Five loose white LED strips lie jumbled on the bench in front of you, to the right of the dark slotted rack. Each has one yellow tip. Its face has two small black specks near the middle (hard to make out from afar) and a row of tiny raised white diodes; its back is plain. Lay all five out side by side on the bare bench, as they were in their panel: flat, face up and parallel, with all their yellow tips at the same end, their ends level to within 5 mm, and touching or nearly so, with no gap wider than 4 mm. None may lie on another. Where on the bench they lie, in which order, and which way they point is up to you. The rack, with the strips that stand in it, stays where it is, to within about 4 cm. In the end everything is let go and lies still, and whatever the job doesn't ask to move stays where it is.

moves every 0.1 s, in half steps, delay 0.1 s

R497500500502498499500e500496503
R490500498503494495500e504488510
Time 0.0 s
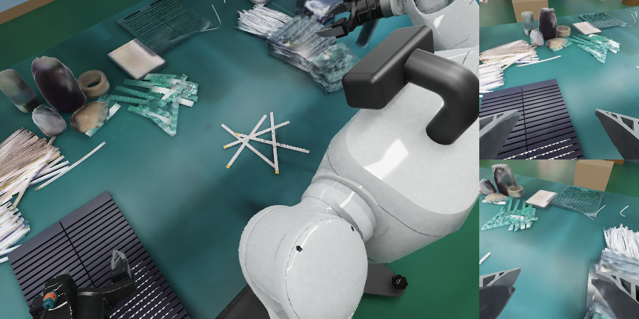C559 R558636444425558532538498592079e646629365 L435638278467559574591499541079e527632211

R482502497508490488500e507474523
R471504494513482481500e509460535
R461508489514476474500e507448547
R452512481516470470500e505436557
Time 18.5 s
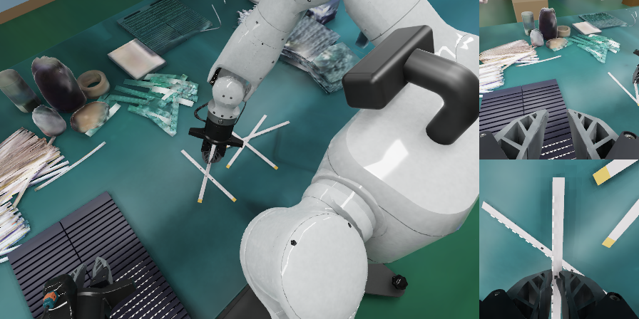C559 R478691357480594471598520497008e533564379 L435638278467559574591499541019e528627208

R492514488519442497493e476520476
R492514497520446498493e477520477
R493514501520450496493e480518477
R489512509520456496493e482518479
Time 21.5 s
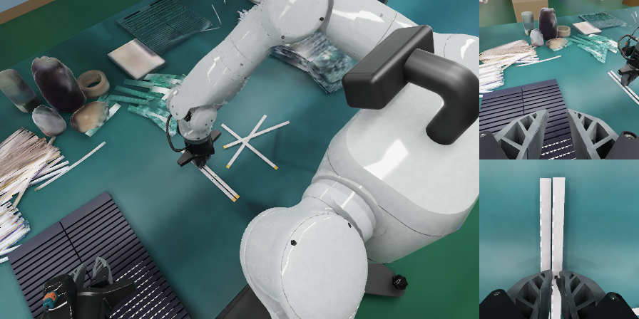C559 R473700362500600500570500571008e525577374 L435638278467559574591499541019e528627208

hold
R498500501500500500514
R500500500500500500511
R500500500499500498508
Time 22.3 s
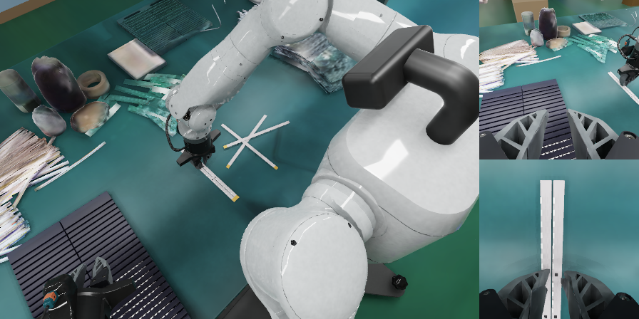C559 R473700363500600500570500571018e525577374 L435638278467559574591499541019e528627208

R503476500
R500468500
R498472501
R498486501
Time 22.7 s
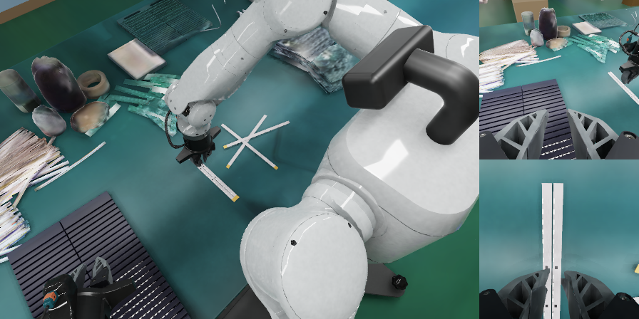C559 R473695363500600499571500571018e526574374 L435638278467559574591499541019e528627208

R500496500
hold
hold
R503500500498504501500e503498503
R501500502495514504500e508496512
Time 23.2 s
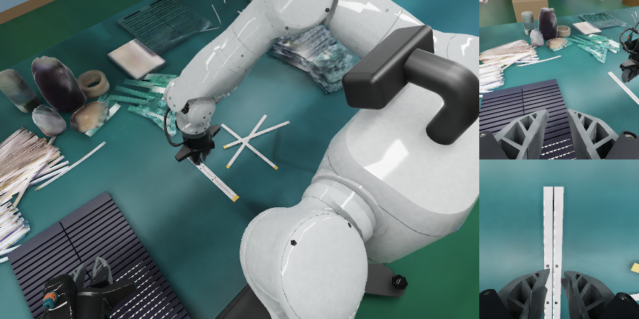C559 R473695362500600499571501570018e527573375 L435638278467559574591499541019e528627208

R499498508488530508500e515494526
R499496514484548512500e527490540
R502496530482562513500e536488551
R507494542482570513500e545488557
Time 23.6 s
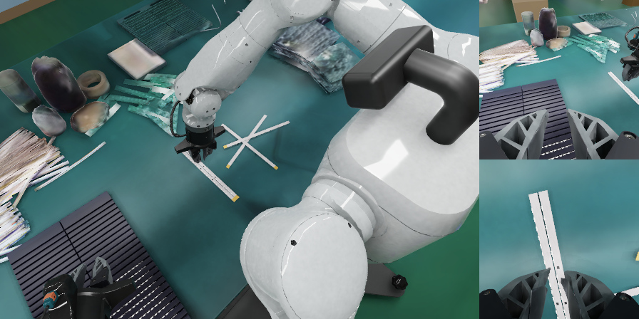C559 R472694364490599490589513543018e532572382 L435638278467559574591499541019e528627208

R515494559484578512500e553488563
R527494573485586510500e562490565
R544496584488590505500e570490564
R564500585492588499500e574494560
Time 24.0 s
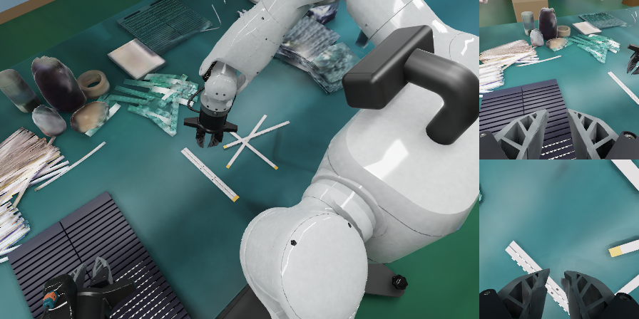C559 R477693378476597490596522482018e543570394 L435638278467559574591499541019e528627208

R584504580493586492500e576496556
R603510569495580486500e578498549
R613510553494572481500e574502542
R615510534494562478500e570502534
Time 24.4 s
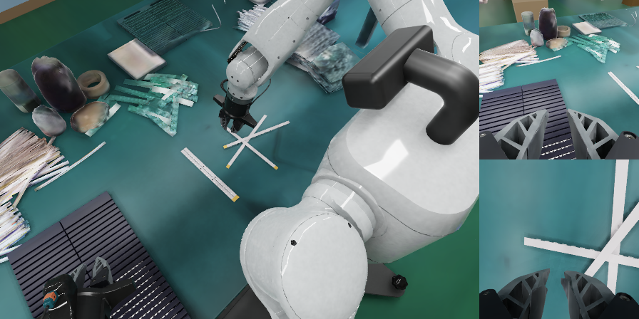C559 R496694392482598499571512431018e557570403 L435638278467559574591499541019e528627208

R609508521494552478500e562504528
R596504506496540480500e553504520
R575502501497528484500e540504515
R543500497496516490500e524502509
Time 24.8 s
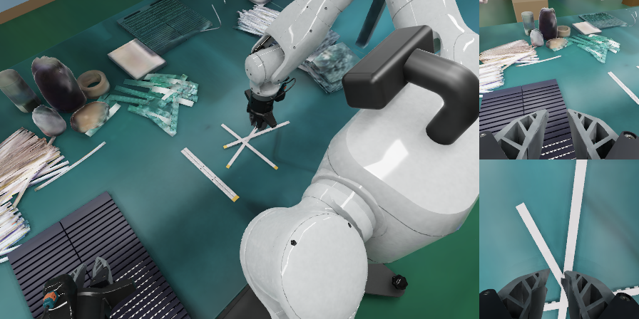C559 R515695395496600499548501412018e568570408 L435638278467559574591499541019e528627208

R518500500499506496500e510500502
R506500500
hold
hold
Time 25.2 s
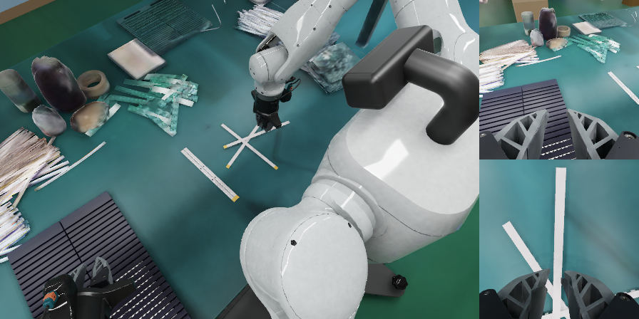C559 R517695395498600499546500411018e569571409 L435638278467559574591499541019e528627208

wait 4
R501512502
R500520500
R502524499
R499522498
R499516498e482502495
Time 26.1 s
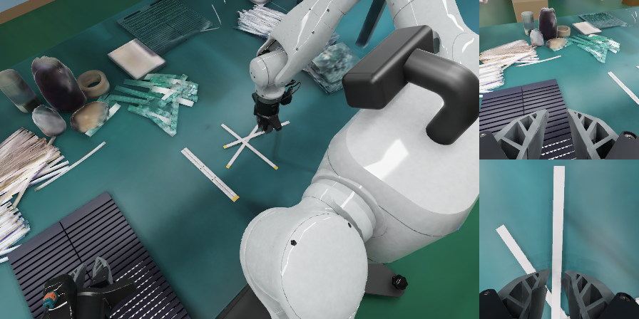C559 R517699394498600499545500411018e568572409 L435638278467559574591499541019e528627208

R498510501e481498493
R498506504
R497504503
R497502500500500500482
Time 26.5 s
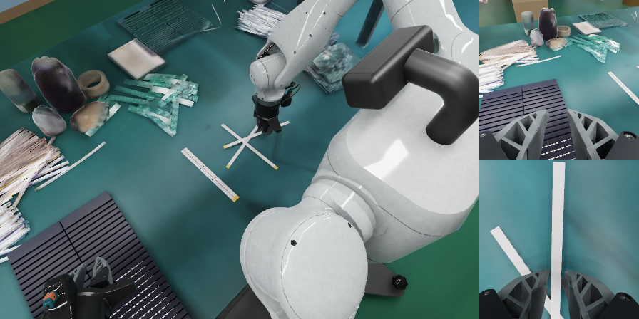C559 R517700395498600499545500411018e566573408 L435638278467559574591499541019e528627208

R497502500500500500482
R497500500500500500493
R497500500500500500493
R498500501500500500493
R500488500
R499476498
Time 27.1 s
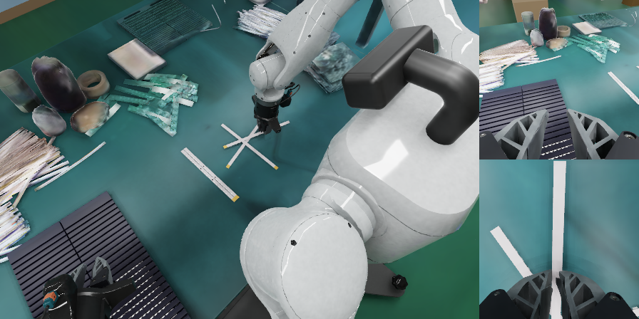C559 R517700395498600499545500411008e567572408 L435638278467559574591499541019e528627208

R500470500
R500468500
R500468500
R500480500
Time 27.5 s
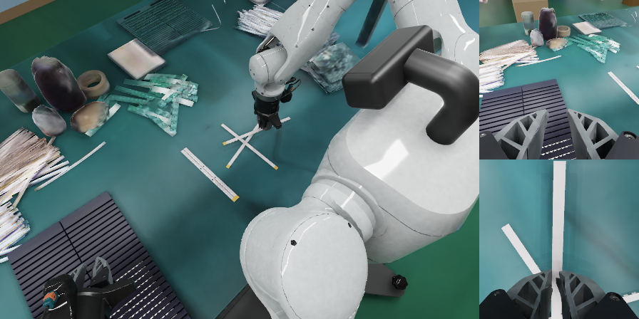C559 R517694395498600499545500411008e568569408 L435638278467559574591499541019e528627208

R500492500
R503498497
R503498497
hold
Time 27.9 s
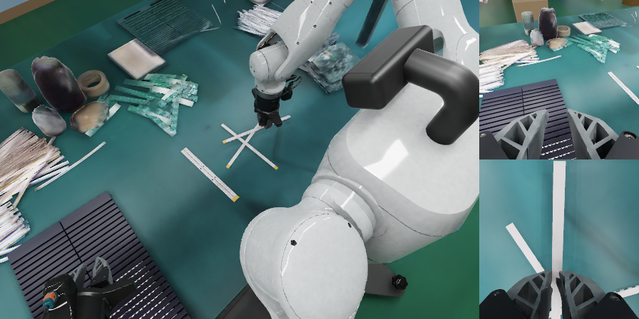C559 R517693395498600499545500411008e569568408 L435638278467559574591499541019e528627208

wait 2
R498500494497500500493e500500500
R491498481490502504493e501502502
R480498465480506510493e505502503
R471494451469508514493e508504503
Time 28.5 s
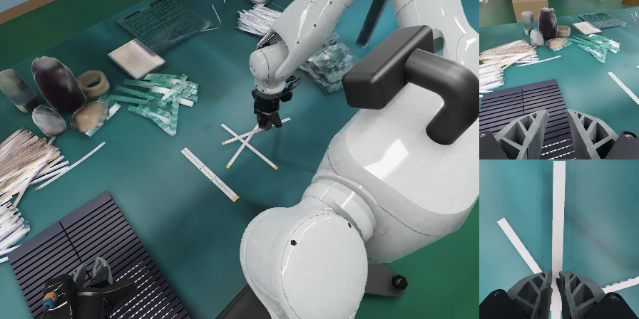C559 R515693390495599491544494410008e570568408 L435638278467559574591499541019e528627208

R463486442462508517493e510506505
R454474436458508521493e511508506
R448458434452508527493e514508507
R442442437447506531493e515510508
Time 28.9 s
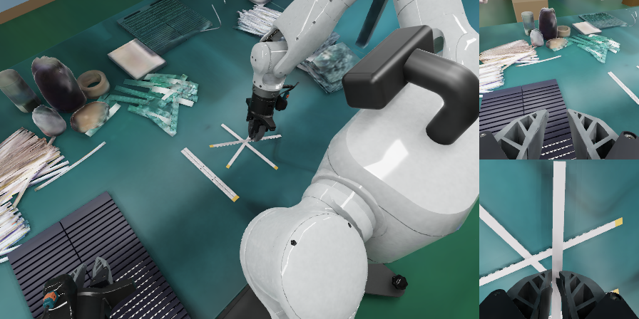C559 R506686375478589460543472414008e572569409 L435638278467559574591499541019e528627208

R442426447448504535493e515510508
R446412457451502538493e517510507
R454402469453498541493e517510507
R463394482457496545493e517512507
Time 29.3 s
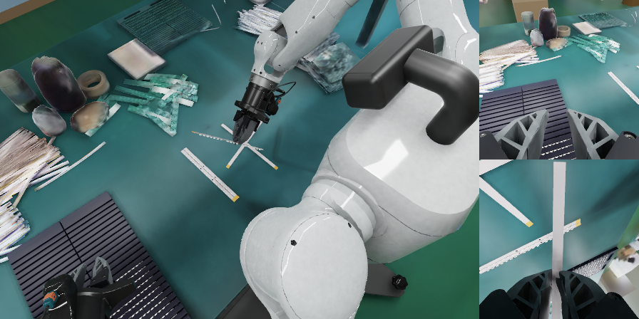C559 R494667364457558431553455429008e575571410 L435638278467559574591499541019e528627208

R476394494463494549493e517512507
R491400502470492548493e517512507
R504410510476492545493e515510505
R513422515482492543493e515510505
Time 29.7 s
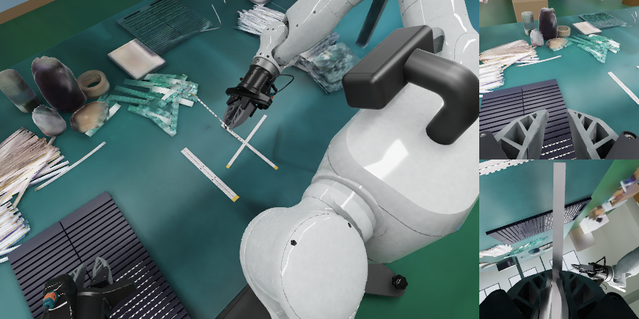C559 R491644362448522417573461444008e578573411 L435638278467559574591499541019e528627208

R520438517488492540493e512510505
R522450516492492536493e511508504
R520466514495494528493e508506503
R516478512499496520493e507504502
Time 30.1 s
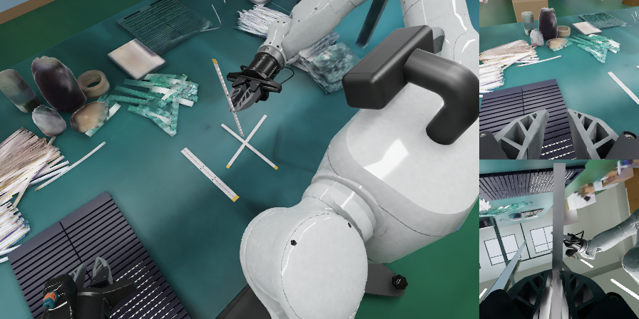C559 R496633365450502413585479451008e581574412 L435638278467559574591499541019e528627208

R511490509499498511493e506502500
R502498506e503502500
R500502503
hold
